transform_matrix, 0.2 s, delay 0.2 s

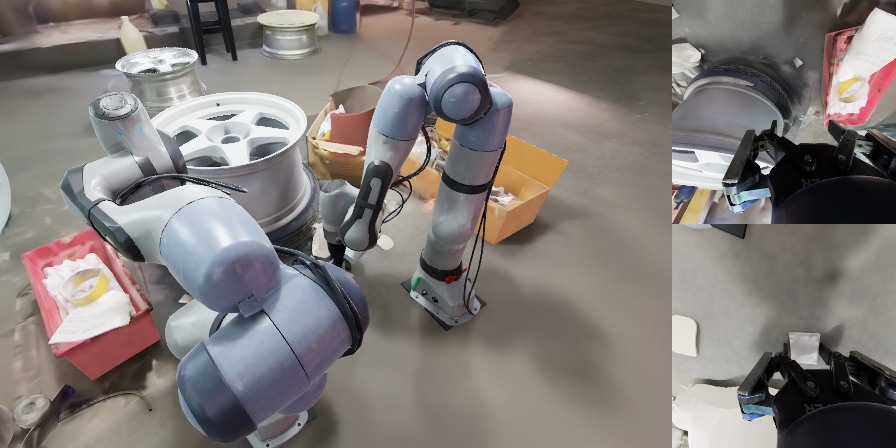R 185 -72 13, -9 -4 -99, -36 93 0, 59. L 347 354 376, 44 0 -90, 0 100 0, 88. Camera -443 348 922, 63 -39 -67, -53 -85 0
right matrix: -0.930 -0.355 -0.092 0.185 -0.353 0.935 -0.039 -0.072 0.100 -0.003 -0.995 0.013; gripper: 0.059
left matrix: -0.899 0.002 0.438 0.347 0.002 1.000 0.000 0.354 -0.438 0.001 -0.899 0.376; gripper: 0.088

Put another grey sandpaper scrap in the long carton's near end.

right matrix: -0.930 -0.355 -0.093 0.185 -0.353 0.935 -0.039 -0.072 0.100 -0.003 -0.995 0.013; gripper: 0.000
